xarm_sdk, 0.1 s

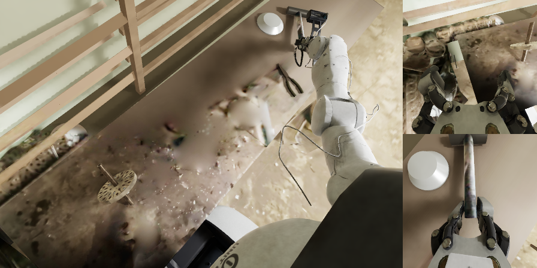R 346 -882 39, 43 -59 -68, -81 -58 0, 27. L 363 337 165, 81 -23 -54, -27 -96 1, 120. Camera 244 33 856, 14 -34 -93, -72 -67 14
right.set_servo_cartesian([346.1, -882.4, 39.4, -180.0, -46.9, -54.3])
right.set_gripper_position(192)
left.set_servo_cartesian([362.6, 337.4, 165.5, 178.6, -57.2, -14.4])
left.set_gripper_position(850)

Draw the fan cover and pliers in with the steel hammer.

right.set_servo_cartesian([348.1, -883.0, 40.7, -179.8, -47.0, -54.6])
right.set_gripper_position(0)
